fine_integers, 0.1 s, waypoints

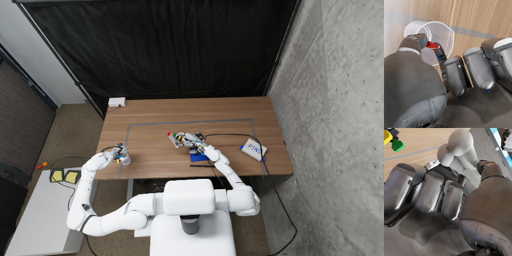R 483 90 190, -9 91 -41, -100 -10 -1, 25, tips -61 -146 231, -59 -182 233, -30 -144 134, -9 -147 131, 10 -154 122. L 424 482 100, 13 49 -86, 91 -40 -9, 13, tips -57 157 220, -58 180 223, -30 153 127, -9 155 123, 10 161 115. Camera -190 -2 1392, 54 -2 -84, -5 -100 -1
48346,9007,18983,-16014,14412,10276,2541,-6073,-14627,23136,-5904,-18164,23280,-2980,-14419,13402,-924,-14706,13068,986,-15358,12250,42398,48164,10034,-23002,-14703,-5509,1280,-5666,15685,22037,-5752,18027,22288,-2995,15325,12726,-899,15459,12338,1028,16061,11518

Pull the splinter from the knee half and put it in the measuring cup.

48380,9306,19130,-15293,13987,10749,0,-6081,-14591,23146,-5886,-18123,23271,-2980,-14419,13402,-924,-14707,13068,986,-15358,12250,42469,48138,10059,-22996,-14837,-5581,2057,-5859,15344,22184,-5745,18012,22284,-2995,15325,12726,-899,15459,12338,1028,16061,11518
